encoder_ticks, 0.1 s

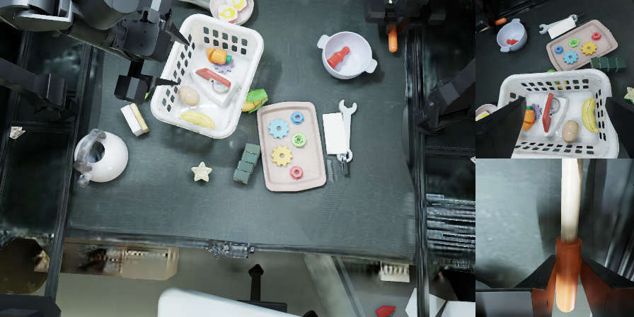R joints -71 98 59 -58 -3 18, 237 -372 34, -14 0 -99, 0 -100 0, 16. L joints 0 71 80 -56 0 21, 5 130 288, 1 -68 -73, -94 25 -24, 69. Camera -294 13 896, 20 1 -98, 3 -100 0
1244,3164,2720,1382,2019,2257,16,2050,2859,2960,1408,2048,2287,69

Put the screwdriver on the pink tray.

1265,3120,2754,1303,2016,2279,9,2050,2859,2960,1408,2048,2287,69
